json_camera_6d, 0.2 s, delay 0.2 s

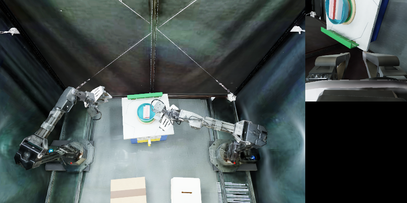R 50 108 1098, -45 16 88, -51 77 -40, 19. L -246 -15 1042, 60 17 78, -74 50 46, 23. Camera 1238, 2 -45 -90
{"right": {"position": [0.050, 0.108, 1.098], "rotation": [0.739, 0.622, 0.260, -0.506, 0.766, -0.396], "gripper": 0.019}, "left": {"position": [-0.246, -0.015, 1.042], "rotation": [0.311, 0.851, -0.423, -0.737, 0.497, 0.459], "gripper": 0.023}}

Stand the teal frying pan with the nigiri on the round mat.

{"right": {"position": [0.051, 0.113, 1.109], "rotation": [0.736, 0.620, 0.271, -0.498, 0.767, -0.404], "gripper": 0.000}, "left": {"position": [-0.246, -0.015, 1.042], "rotation": [0.311, 0.851, -0.423, -0.737, 0.497, 0.458], "gripper": 0.024}}
